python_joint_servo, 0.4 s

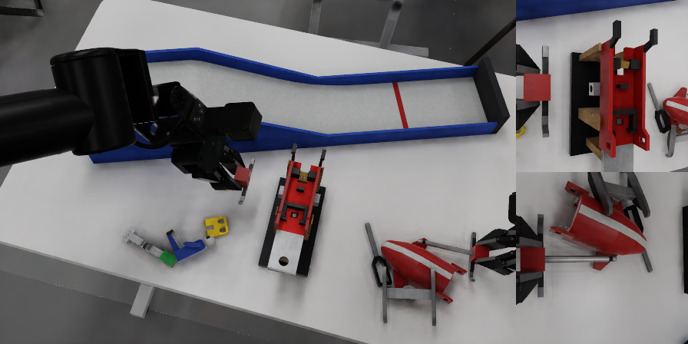R joints 101 -150 -36 -38 -66 -29 53, 513 -261 47, -5 49 -87, 100 9 0, 24. L joints -72 49 -95 -87 35 23 -43, 486 167 92, 5 -50 -87, -99 -10 0, 24. Camera 151 7 853, 42 15 -90, 33 -94 0
right.servo_j([1.760, -2.625, -0.636, -0.659, -1.146, -0.501, 0.918])
right.gripper.move(0.024)
left.servo_j([-1.253, 0.863, -1.654, -1.512, 0.609, 0.409, -0.754])
left.gripper.move(0.024)

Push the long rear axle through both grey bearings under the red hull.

right.servo_j([1.493, -2.557, -0.579, -1.038, -1.107, -0.335, 0.812])
right.gripper.move(0.000)
left.gripper.move(0.000)
